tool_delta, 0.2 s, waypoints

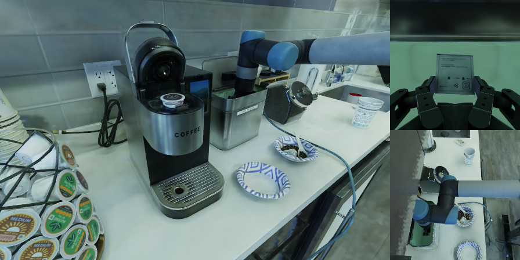R 182 320 704, -3 100 4, 79 0 61, 57. Camera 435, 0 49 87, 100 -1 0

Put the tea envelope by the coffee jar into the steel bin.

R500500500500500500467
